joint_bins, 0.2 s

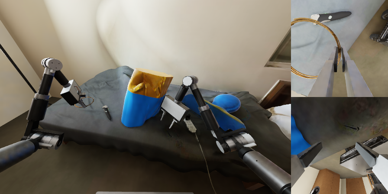R joints 156 -86 -114 -73 54 127 94, 562 -134 83, -11 27 -96, -77 -63 -9, 66. L joints -141 -77 104 -95 -41 131 37, 643 414 150, 8 -19 -98, -92 -38 0, 6. Torso joints 114. Base. Camera 139 1 588, 81 0 -58, 1 -100 1

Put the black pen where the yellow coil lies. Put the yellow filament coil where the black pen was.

137 148 129 165 147 124 133 205 128 128 128 128 128 128 128 0 128 128 128 128
